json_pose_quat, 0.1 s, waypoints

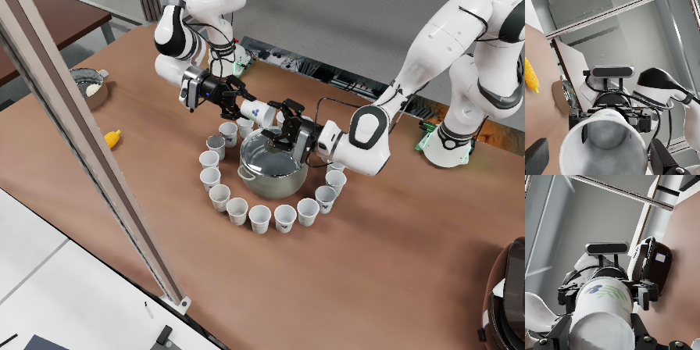R 489 -37 372, 5 100 -1, 34 -3 -94, 55. L 495 18 369, 6 -100 3, -35 1 94, 89. Camera 1142 422 1090, -51 -33 -80, -53 85 -1
{"right": {"position": [0.489, -0.037, 0.372], "rotation": [0.690, -0.703, -0.105, -0.138], "gripper": 0.055}, "left": {"position": [0.495, 0.018, 0.369], "rotation": [0.703, 0.688, -0.099, 0.148], "gripper": 0.089}}

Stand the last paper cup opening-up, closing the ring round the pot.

{"right": {"rotation": [0.693, -0.700, -0.107, -0.138], "gripper": 0.016}, "left": {"position": [0.491, 0.020, 0.371], "rotation": [0.706, 0.686, -0.098, 0.146], "gripper": 0.090}}
